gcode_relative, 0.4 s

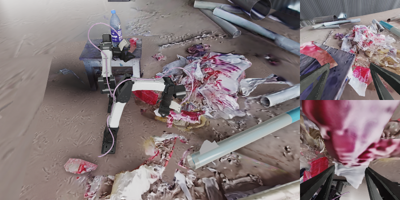R 342 -57 151, -5 19 -98, -30 -94 -17, 66. L 135 306 366, 83 43 -36, 41 -90 -13, 89. Camera 214 -970 1075, 3 74 -67, 100 -5 -1

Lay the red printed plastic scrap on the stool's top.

T1 G91 G1 X1.2 Y16.6 Z9.2 A1.4 B-1.0 C-3.5 S54.4
T2 G91 G1 X15.6 Y-14.6 Z-3.7 A1.5 B0.6 C-6.0 S89.4
